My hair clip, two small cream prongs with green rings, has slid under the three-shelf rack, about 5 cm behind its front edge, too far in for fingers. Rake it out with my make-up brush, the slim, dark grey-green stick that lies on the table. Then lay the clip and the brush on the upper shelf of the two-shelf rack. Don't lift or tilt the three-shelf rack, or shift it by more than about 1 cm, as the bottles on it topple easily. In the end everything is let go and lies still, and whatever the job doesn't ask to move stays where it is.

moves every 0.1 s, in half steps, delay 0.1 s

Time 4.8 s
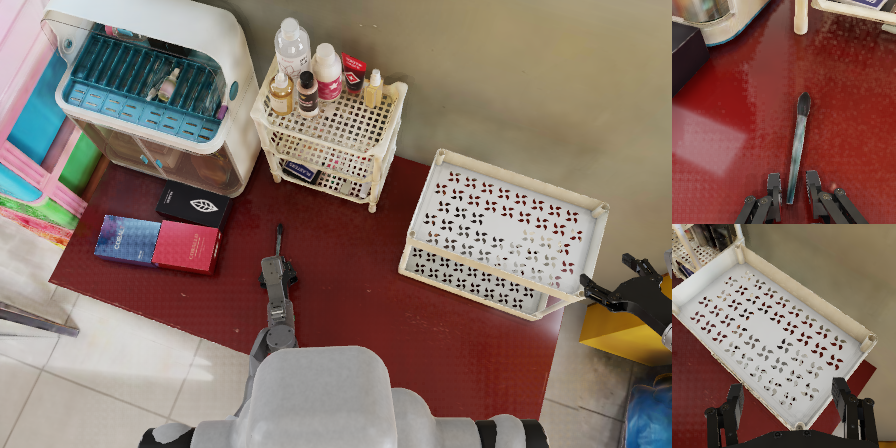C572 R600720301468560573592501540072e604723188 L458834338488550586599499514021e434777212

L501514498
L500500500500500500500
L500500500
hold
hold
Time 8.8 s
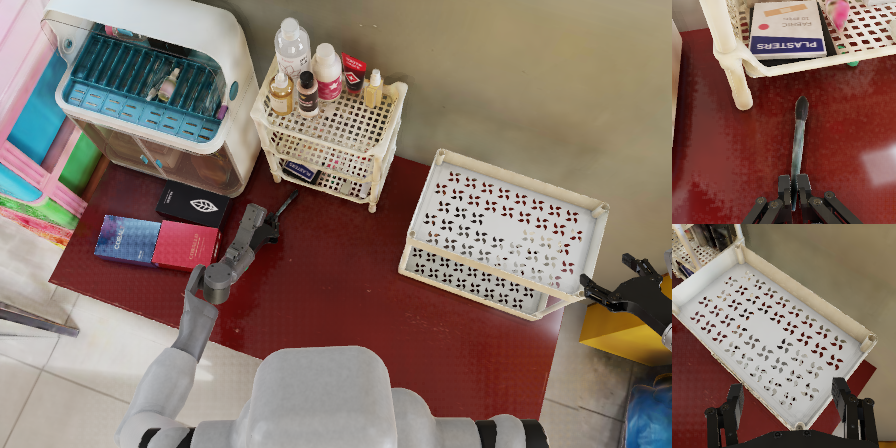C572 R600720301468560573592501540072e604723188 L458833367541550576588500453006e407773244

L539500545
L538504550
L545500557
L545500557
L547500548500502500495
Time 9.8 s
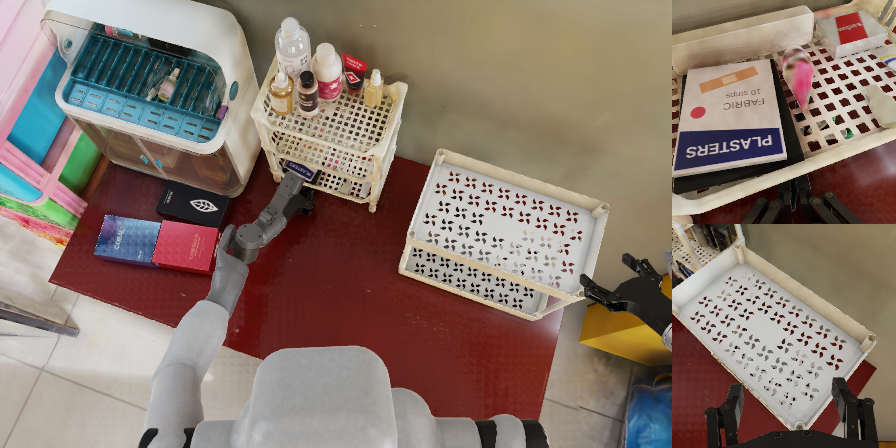C572 R600720301468560573592501540072e604723188 L481833382554550568578499438006e421771266

L516502482500538503495
L514502483500538503495
L513502482502538501495
L512502477502538501495
L522504466500532503495
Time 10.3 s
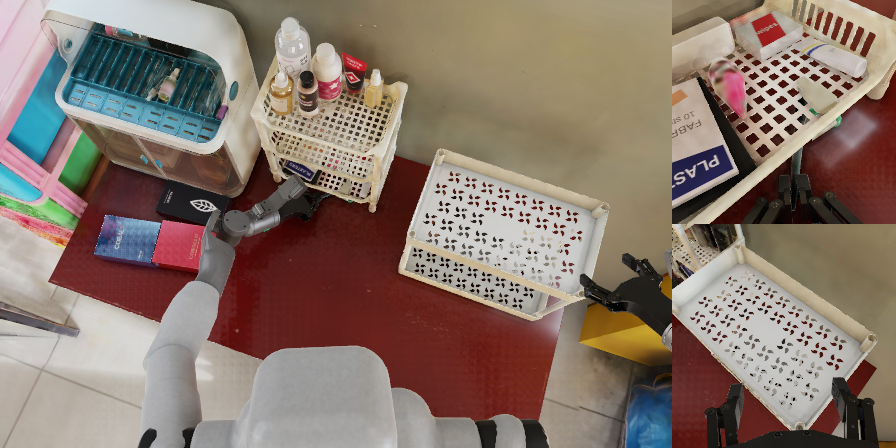C572 R600720301468560573592501540072e604723188 L486833376575549544551500414006e420765275

L526502460499526502495
L534502453500524500495
L533502457500522500495
L521500474500514500495
L515500476500512500495
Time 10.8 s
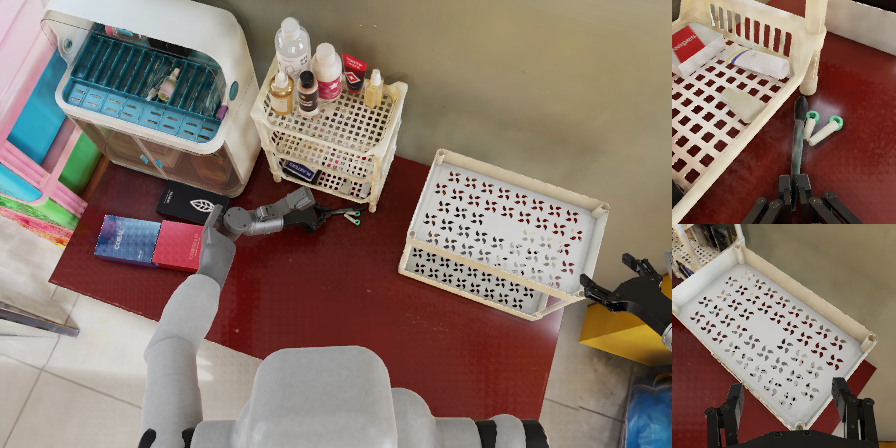C572 R600720301468560573592501540072e604723188 L492833366582550527531500405006e420763278

L512500469502514501495
L511500468502516501495
L505504479500510500495
L500504483500506500495
L500502483500508500495
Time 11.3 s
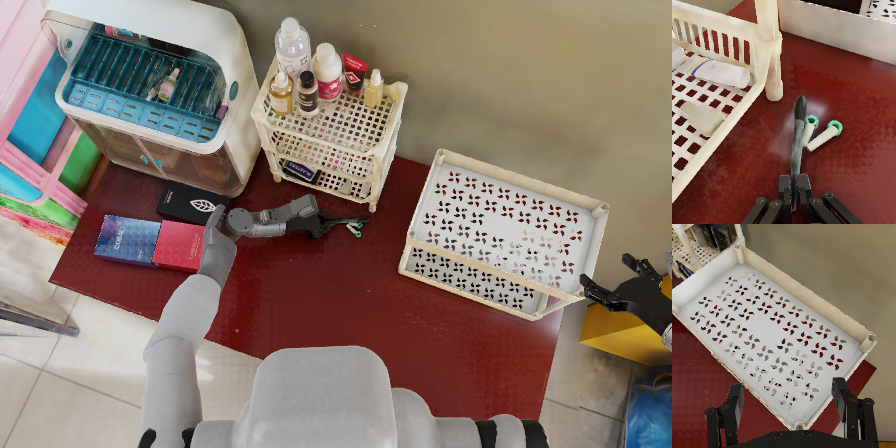C572 R600720301468560573592501540072e604723188 L494833360585550519521500402006e420763278

L501502481500510500495
L500504483499508502495
L501502486500508500495
L499502484500508500495
L499502487
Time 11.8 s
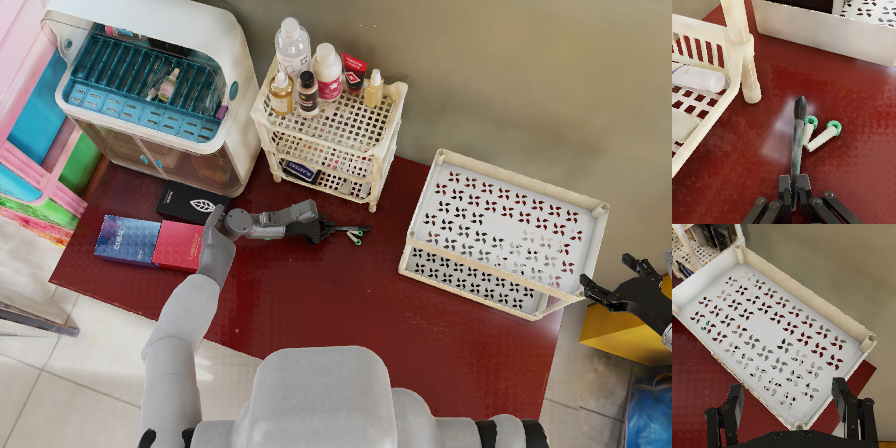C572 R600720301468560573592501540072e604723188 L494833356586550511513500401006e420763278

L500502493
L501504496
L500504497
L498504499
L498504499
L498504499
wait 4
L501486506
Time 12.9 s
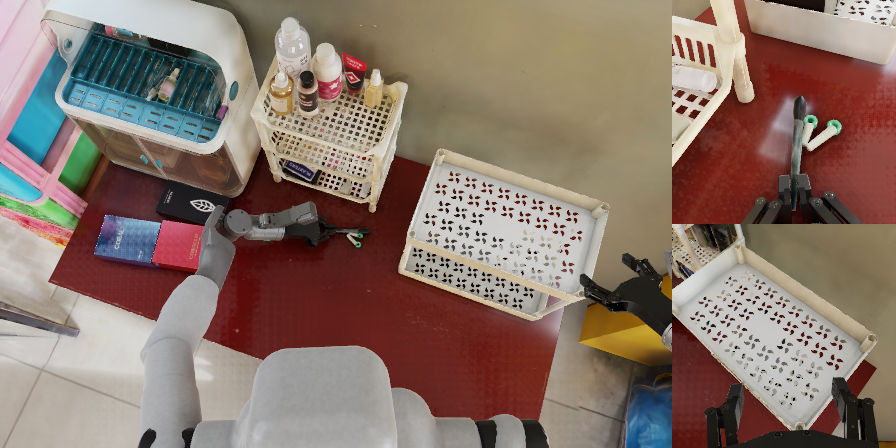C572 R600720301468560573592501540072e604723188 L494833355586550511513500401006e418763277

L500472510
L501432498
L501400486502500501495
L497380466503498502495
L499372453502496501495
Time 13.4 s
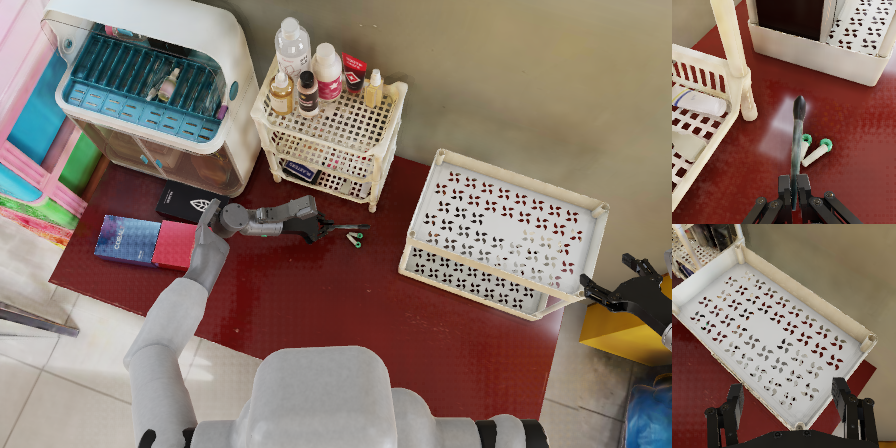C572 R600720301468560573592501540072e604723188 L494820353585552511514499401006e410762274

L499370447502496501495
L499370447503498502495
L497370449503498502495
L497370449502496501495
L497370449500496503495
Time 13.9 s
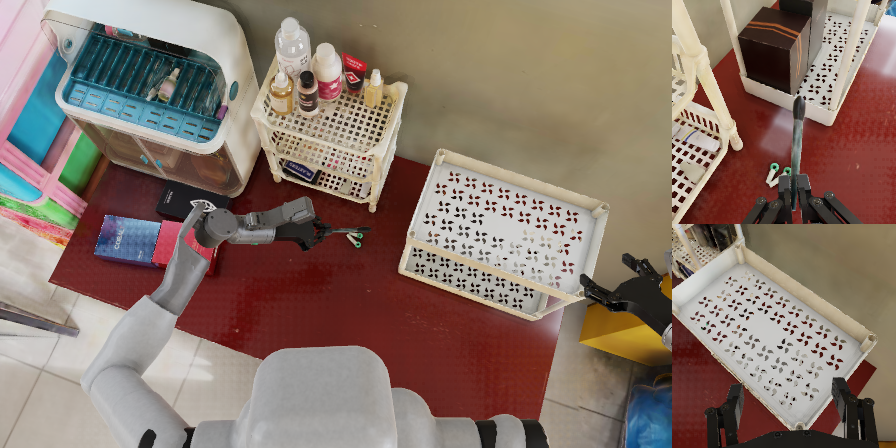C572 R600720301468560573592501540072e604723188 L493788341583554515518499402006e395758264

L496370450502496504495
L502366452505496504495e489486505
L508368454503494502495e500488520
L542374459502494501495
L568384467505494504495
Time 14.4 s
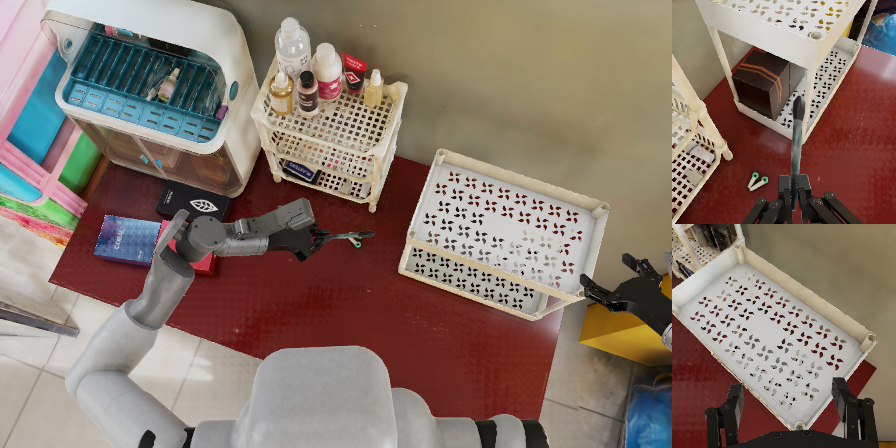C572 R600720301468560573592501540072e604723188 L493758329579558519525498403006e391752266

L604410479504496501495
L617444495505494506495
L637474505503494507495e578434610
L651488513503494507495e614460602
L654498512501494506495e637480584
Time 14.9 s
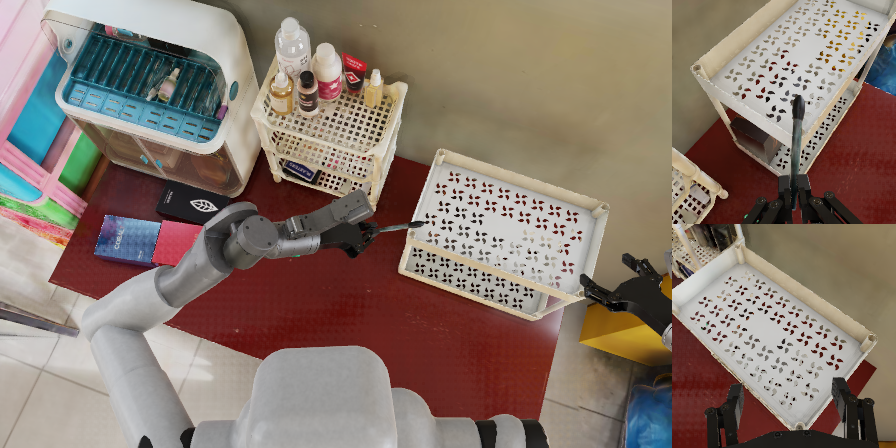C572 R600720301468560573592501540072e604723188 L519743327577558525532499405006e403742287

L643500510500496503495
L634502513499496502495
L632506511499496502495
L618524514e589460527
L604540516499498502495e566454521
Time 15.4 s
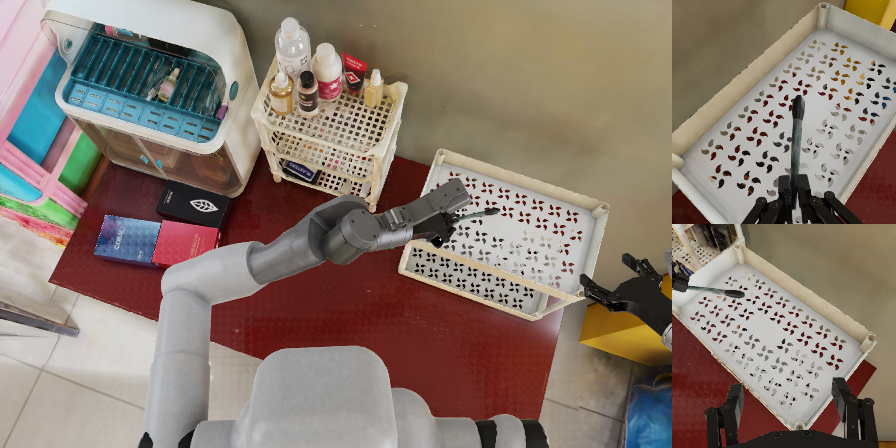C572 R600720301468560573592501540072e604723188 L554744331575559529537500407006e434738300

L578558522
L569568513
L549568511
L535564506e522488501
L518548503e506488505
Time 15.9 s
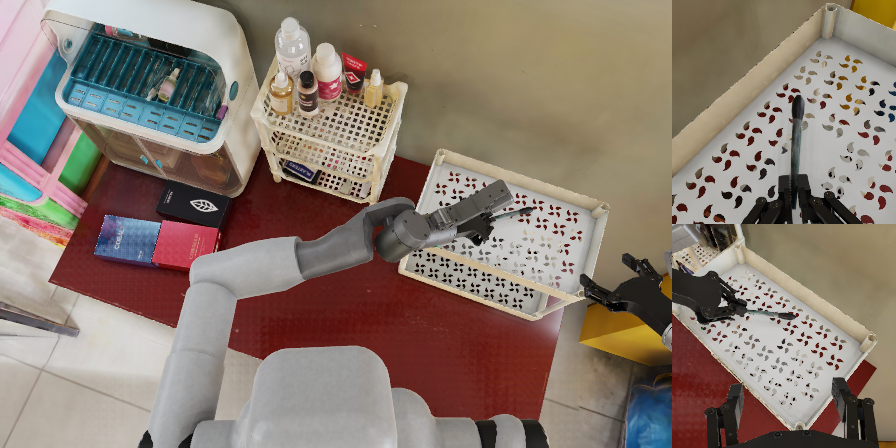C572 R600720301468560573592501540072e604723188 L571759336574560530538500407006e446734302

L504534501
L502514497502500501514
L500506497500500500514
L501502496500502500511
L502500497
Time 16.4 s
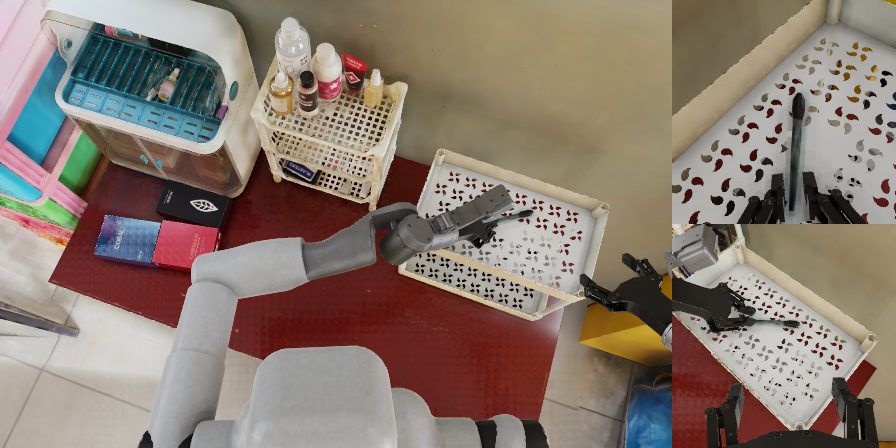C572 R600720301468560573592501540072e604723188 L573765336574560531538500408017e447733302

hold
hold
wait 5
L500482500
L498466499
L492426497
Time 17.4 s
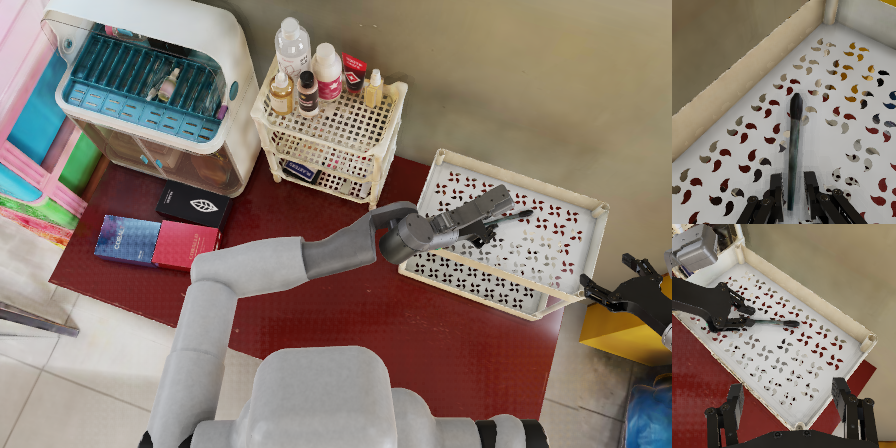C572 R600720301468560573592501540072e604723188 L572763336574561530538500407018e446732302

L484398491
L451394489500494500500
L419406486499490502500e443462514
L394444480498486503500e417472509
L374474486500480507500
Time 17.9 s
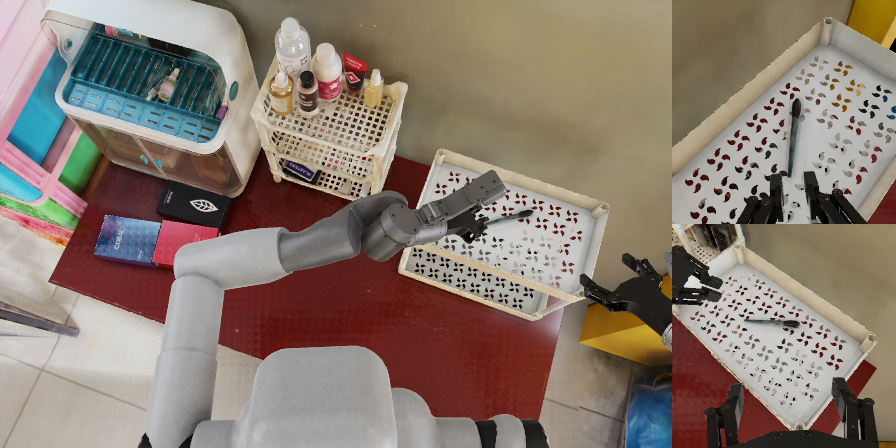C572 R600720301468560573592501540072e604723188 L560743333571563532543498410018e439726304

L370496478497482508500
L369498477495482506500e393478485
L370498478495480506500e389460479
L365498482499478509500
L368514484497476510500
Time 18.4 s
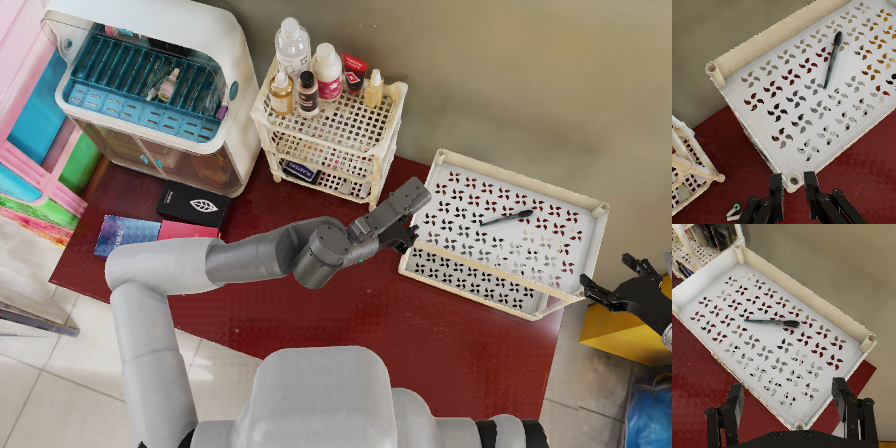C572 R600720301468560573592501540072e604723188 L527742328559569541559498419018e414721301

L371526488496474509500e399464452
L393560502494468508510e424476458
L410590516493462510510
L450618521490462507516
L480630528490462507511
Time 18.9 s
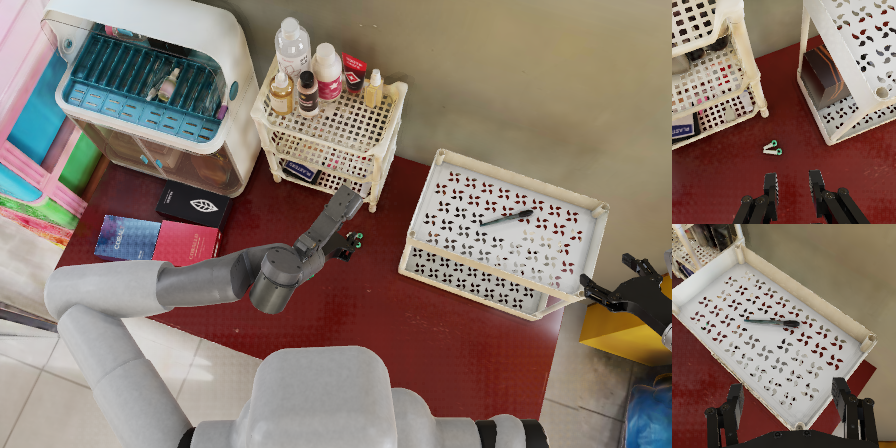C572 R600720301468560573592501540072e604723188 L500755330540575553580499440028e397718293

L502636528488466506516e545538523
L511636533489468505510e552532523
L510632537492468504515
L512634535491468506511
L512630531491472506512
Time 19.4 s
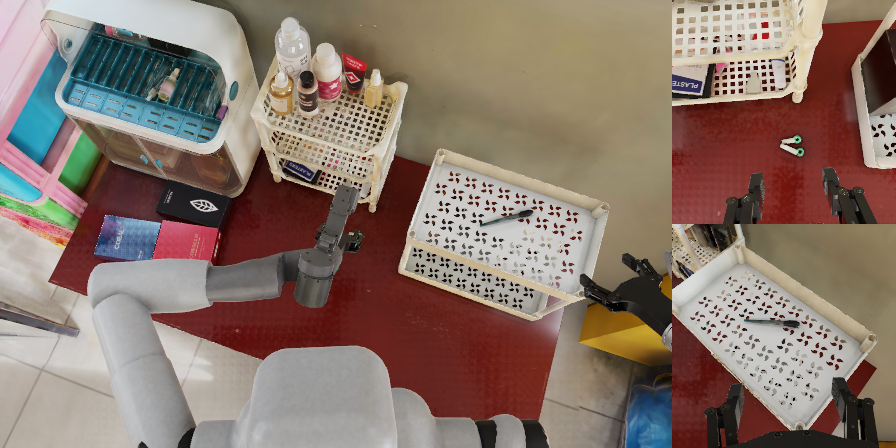C572 R600720301468560573592501540072e604723188 L500787341520579558595499468051e408729296

L515624531493476503507
L517616524494486501506e553536501
L516608519496492502500e547532499
L514590518
L515582511
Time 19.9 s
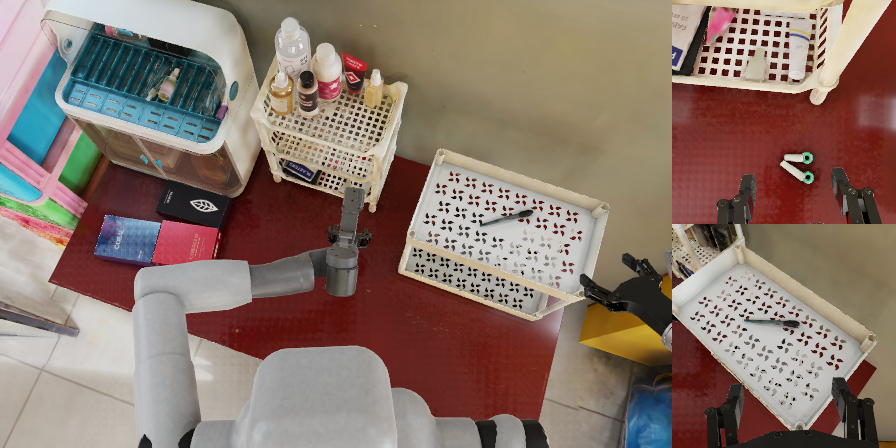C572 R600720301468560573592501540072e604723188 L504815349510581557599500483061e421740297

L511560505
L508542503
L507520500
L502508497
L504502495
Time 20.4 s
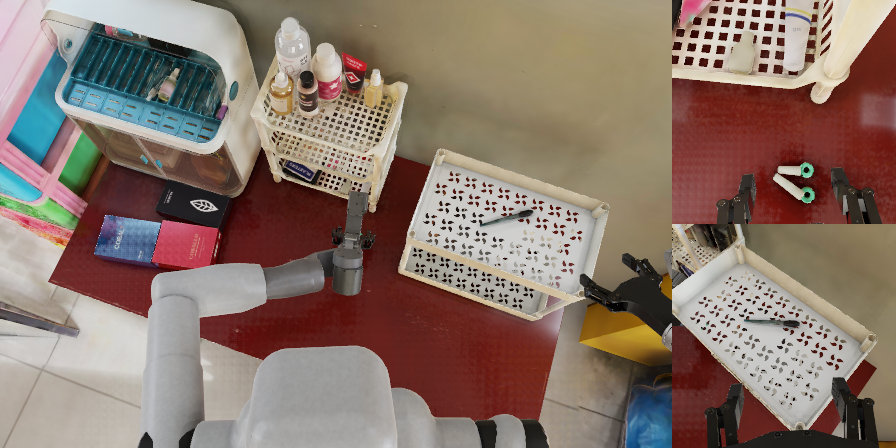C572 R600720301468560573592501540072e604723188 L506825351509582557599500483062e427744296

L504502495
L504502495
L504502495
L502502497
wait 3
L500512500
L499524502
L499536502
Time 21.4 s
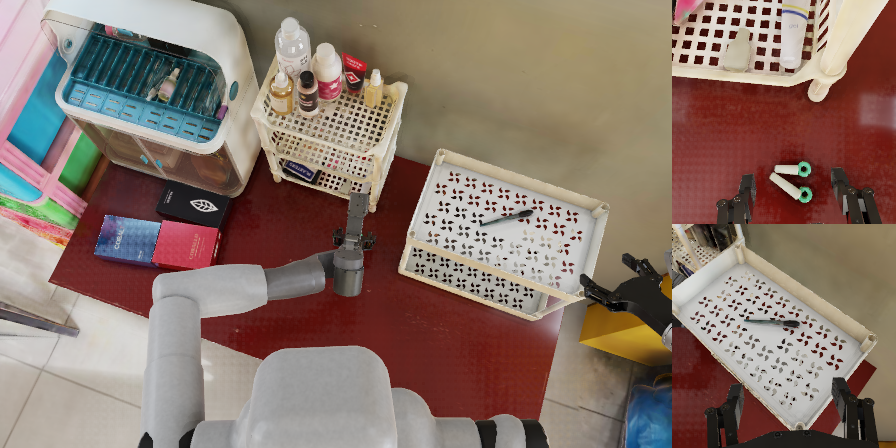C572 R600720301468560573592501540072e604723188 L506827351510582557599500483062e427745296

L499540502497502500500
L498532499
L494524501
L499512502
L499506502
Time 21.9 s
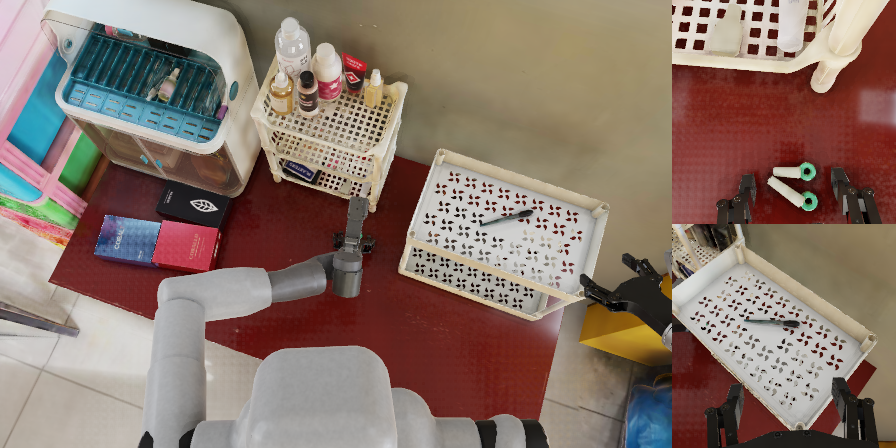C572 R600720301468560573592501540072e604723188 L506834351510582556598500482062e429747295

hold
hold
hold
L500500500500500500494
L500500500500500500494
L500500500500500500488
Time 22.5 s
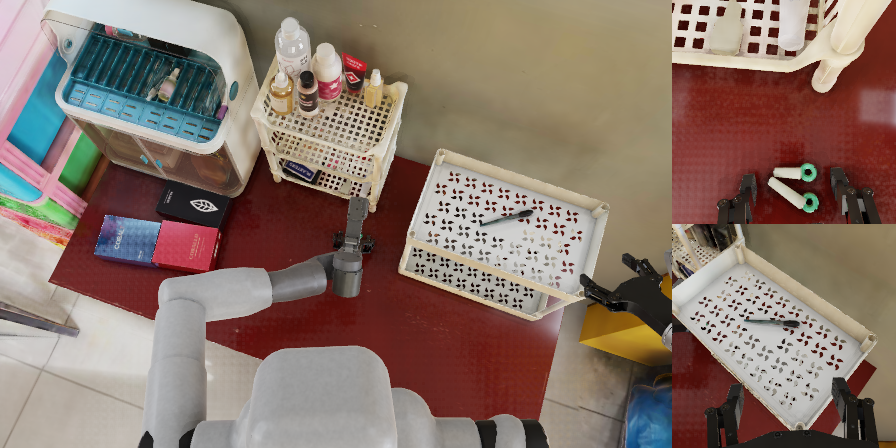C572 R600720301468560573592501540072e604723188 L506835351510582556598500482059e429747295

L500500500500500500488
L500500500500500500488
L500500500500500500488
L500500500500500500488
L500500500500500500488
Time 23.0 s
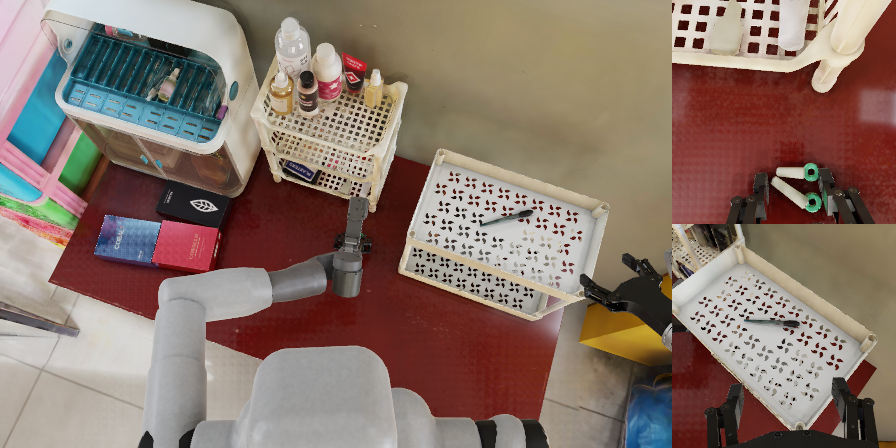C572 R600720301468560573592501540072e604723188 L506835351510582556598500482040e429747295

L500500500500500500488
L500500500500500500494
L500500500500500500494
L500484500500500500494
L500466500500500500504
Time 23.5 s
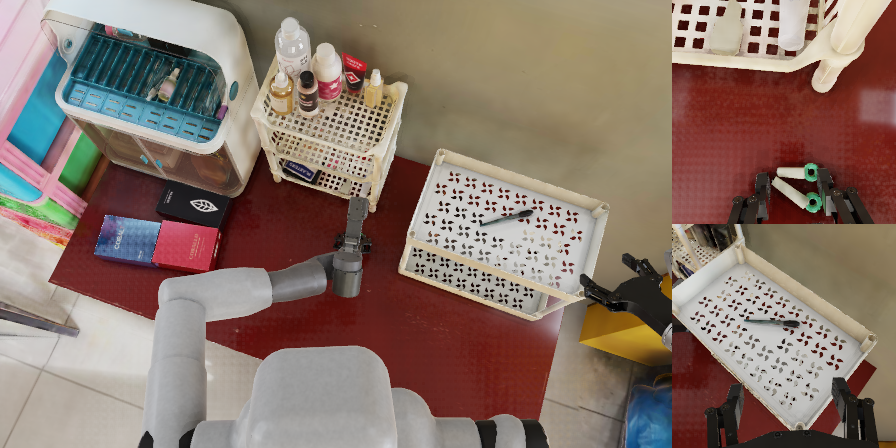C572 R600720301468560573592501540072e604723188 L506834350510582556598500482039e429747295

L499448502
L498442506
L499450504
L499460504
L498480503
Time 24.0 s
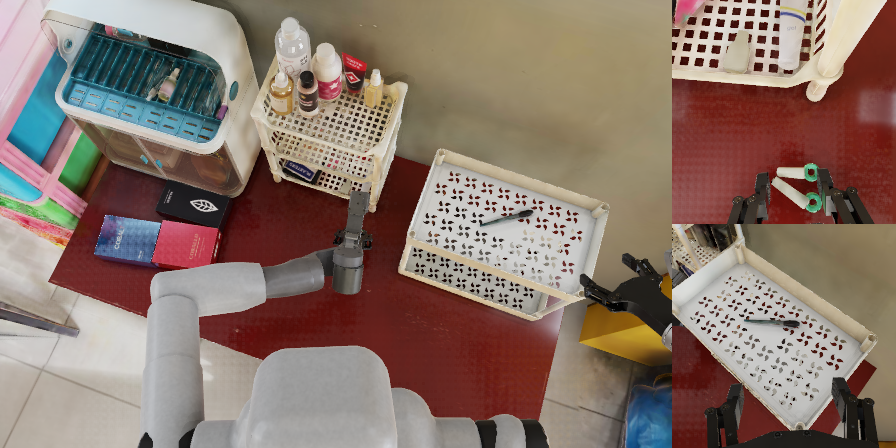C572 R600720301468560573592501540072e604723188 L506824350510582556598500482039e426743296

L498490503
L498496503
L498496503
L498496503
L498496503
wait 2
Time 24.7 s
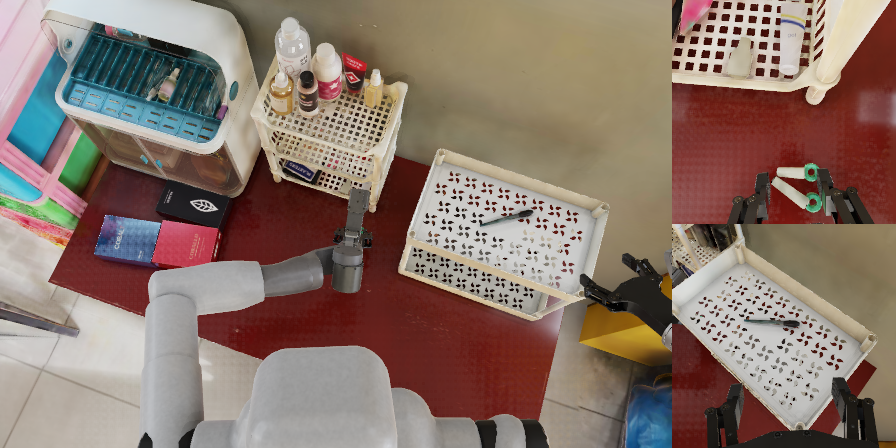C572 R600720301468560573592501540072e604723188 L506822351510582556598500482039e425742297

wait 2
L499474492500506500500
L497450483500512500500
L497412473503520500500
L496390465503526500500
L497374463501528498500
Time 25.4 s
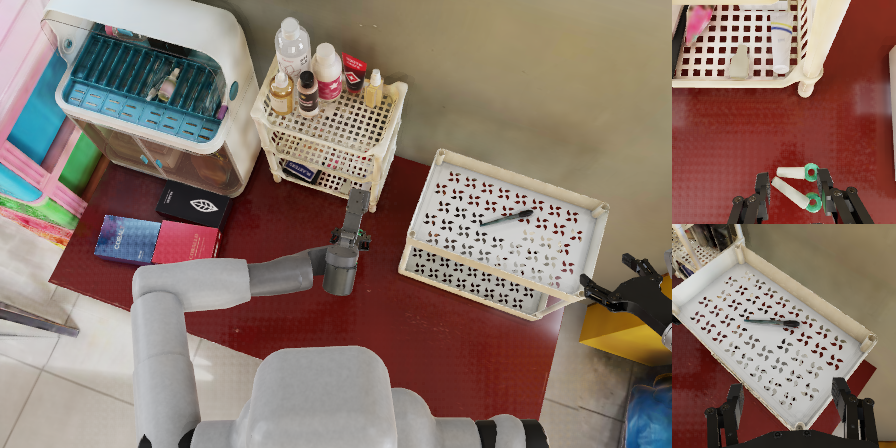C572 R600720301468560573592501540072e604723188 L505810346516583554596500472039e419736298

L494370464501528498500
L494366464504530498500
L494368464504530498500
L494370464503530500500
L496368465503530500500
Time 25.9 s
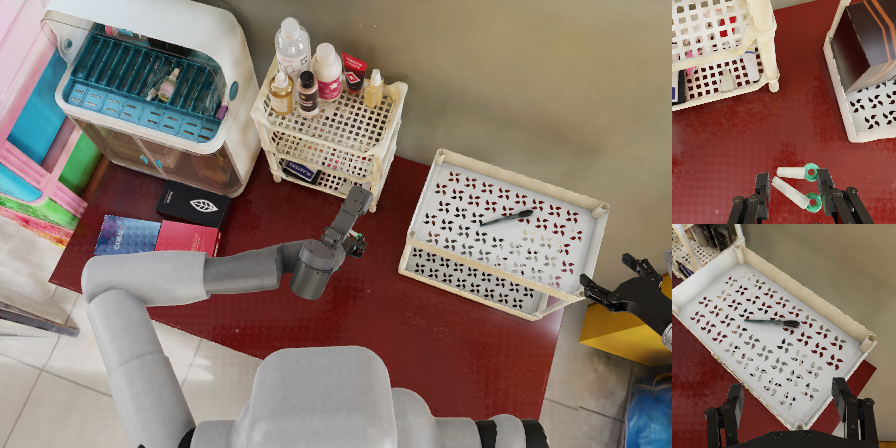C572 R600720301468560573592501540072e604723188 L503779335530583547585500447039e406720298

L507366470504530498500
L519366474504532498500
L553382489504534498500
L583398505504534498500e552422523
L611440521501528498500e586442535
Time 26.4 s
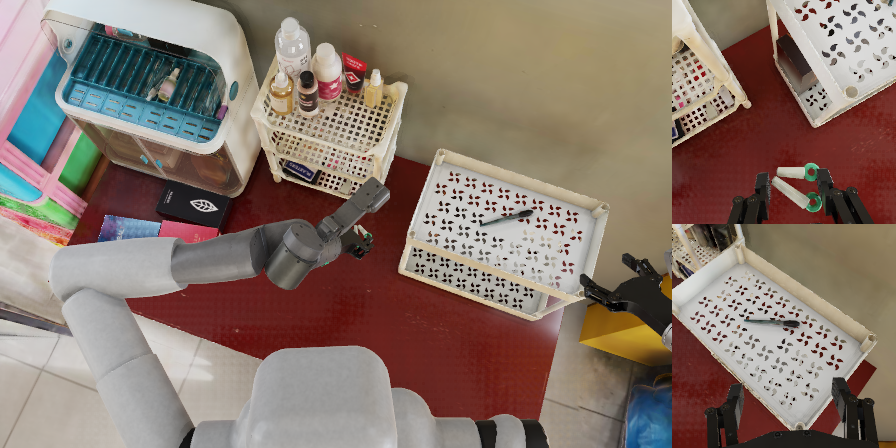C572 R600720301468560573592501540072e604723188 L510749328543583537566500425039e405705298

L618470538503520500500
L624498540500518500500
L626506541497516500500
L613528535497512500500e610508515
L602546529498510499500e597508506
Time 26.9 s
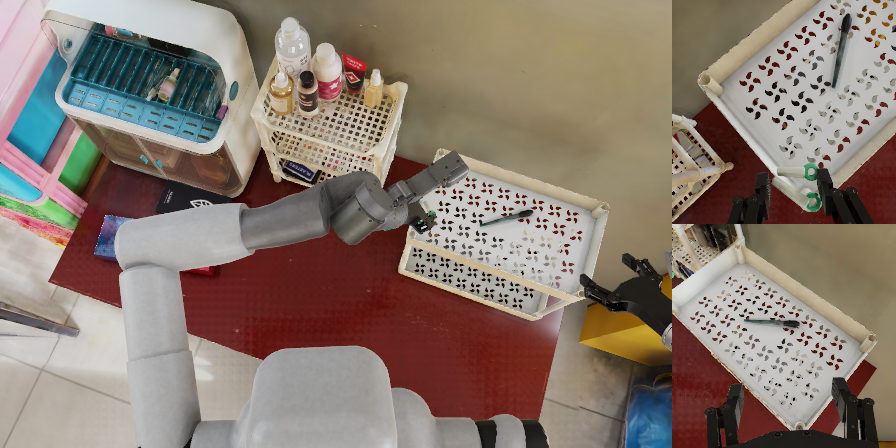C572 R600720301468560573592501540072e604723188 L540743337549582529550501414039e430700306

L571570524
L551586515
L533586506
L523576502e526514499
L512554501e513500499
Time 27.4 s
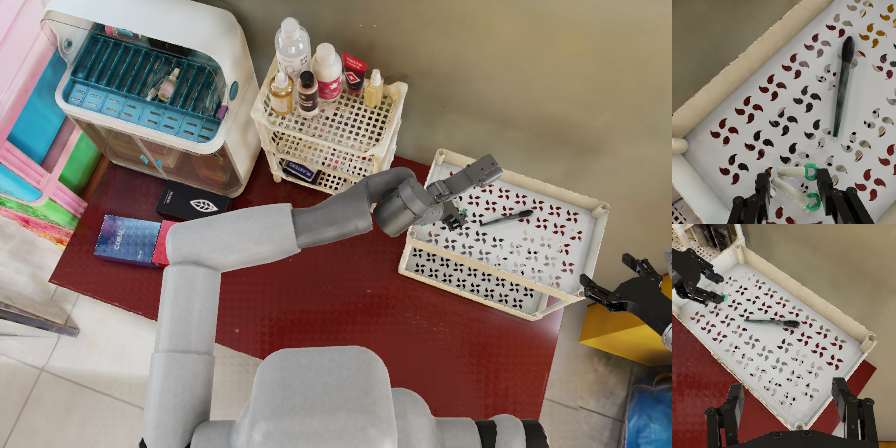C572 R600720301468560573592501540072e604723188 L555760341551582527547500412039e445706307

L500538503
L500518503
L501510498
L501504498
L501504498
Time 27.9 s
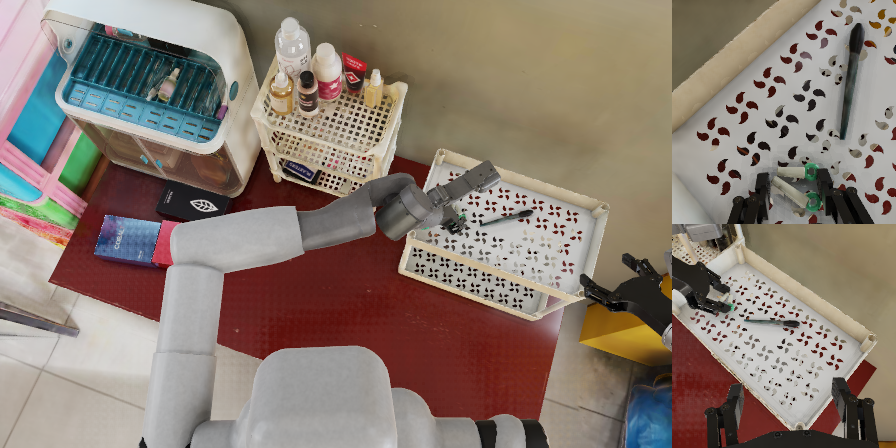C572 R600720301468560573592501540072e604723188 L555766342550582527547500412039e446706306

L501504498
L501504498
L501504498
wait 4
L500500500500500500518
L500500500500500500518
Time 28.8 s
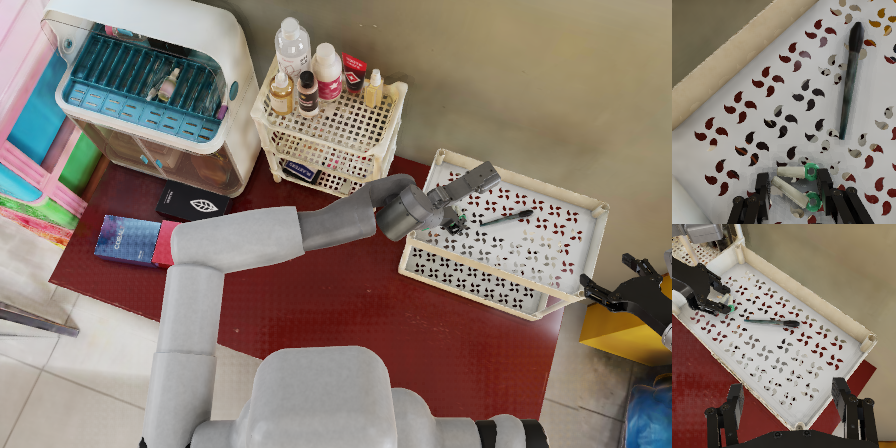C572 R600720301468560573592501540072e604723188 L556766341550582527547500412040e446707306

L500500500500500500513
hold
hold
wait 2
L502480501
L502460501
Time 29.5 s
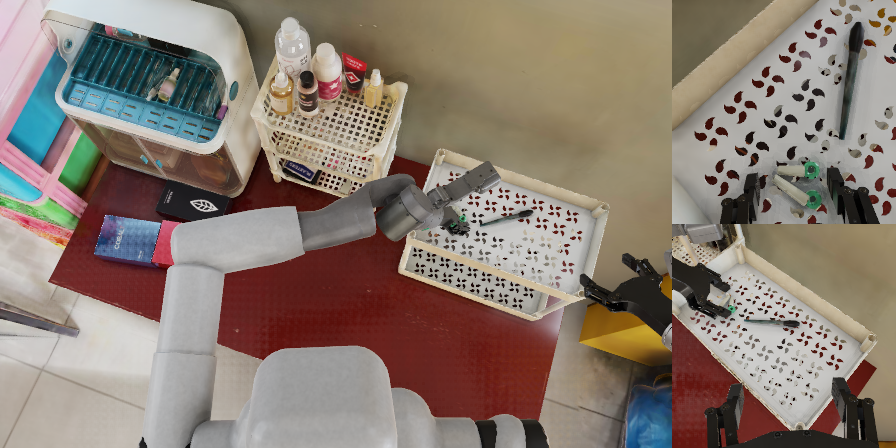C572 R600720301468560573592501540072e604723188 L556766341550582527547500412055e446706306

L500426503
L496406502
L476404495e477432494
L457412488e454430492
L439436486
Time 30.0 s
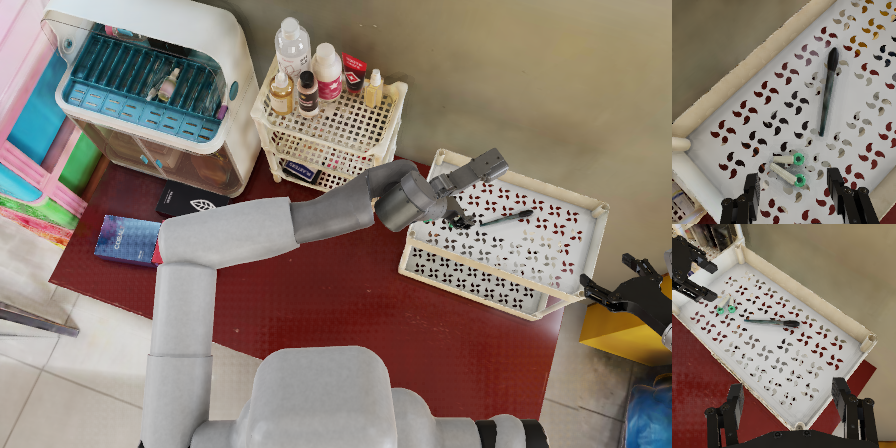C572 R600720301468560573592501540072e604723188 L553748339551582526547499412055e443697306

L438456477
L451472479
L466478485
L483488493e481478492
L493492500e492480494
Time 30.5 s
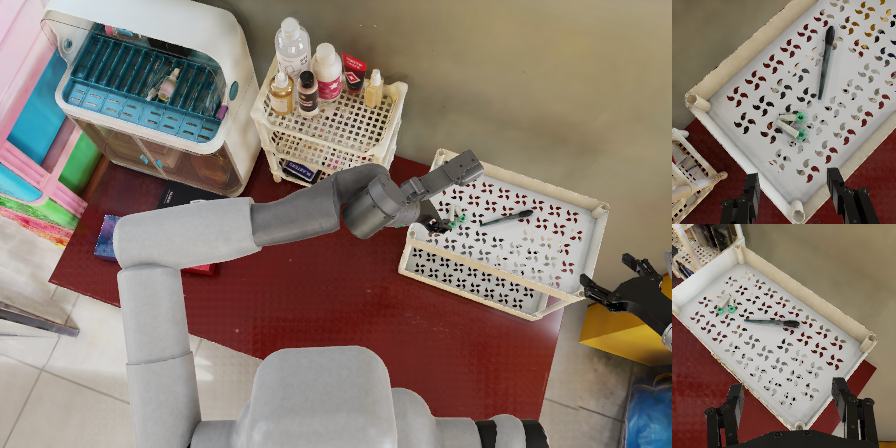C572 R600720301468560573592501540072e604723188 L542740335550582527547500412055e432689304

L496496502
hold
hold
hold
hold
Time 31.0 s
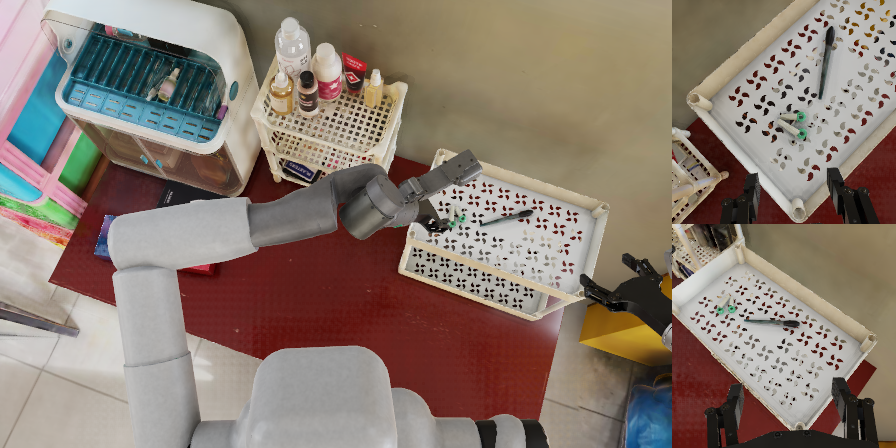C572 R600720301468560573592501540072e604723188 L541740335550582527547500412055e431687303

hold
hold
hold
hold
hold
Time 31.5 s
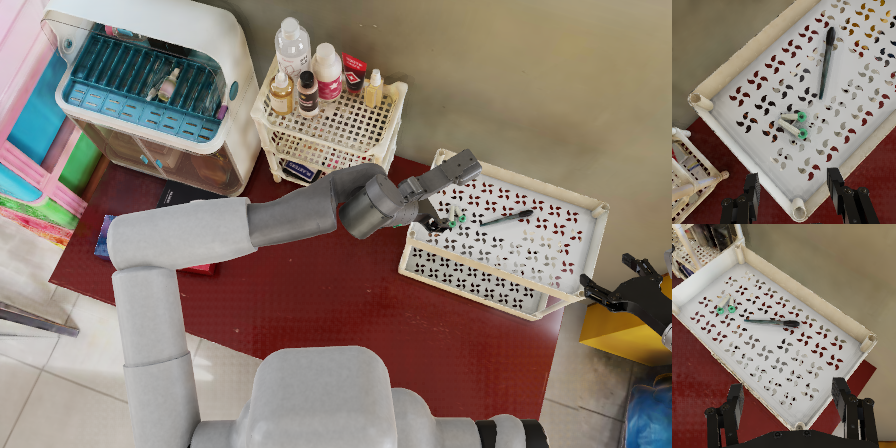C572 R600720301468560573592501540072e604723188 L541740335550582527547500412055e431687303

hold
hold
hold
hold
hold
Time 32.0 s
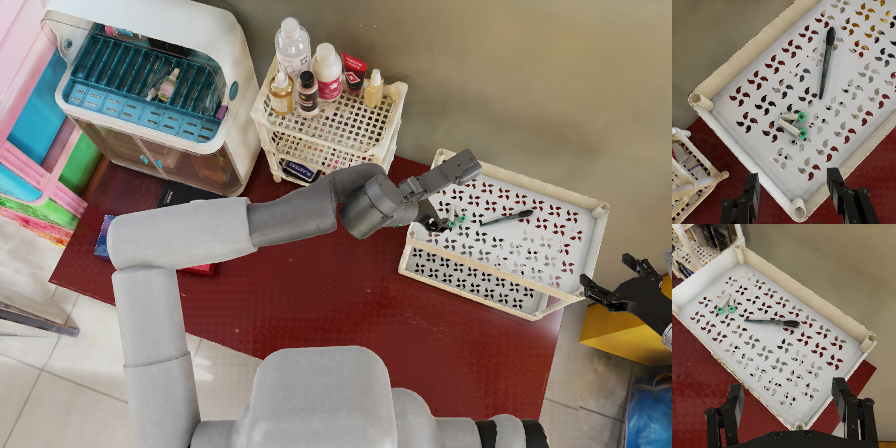C572 R600720301468560573592501540072e604723188 L541740335550582527547500412055e431687303

done
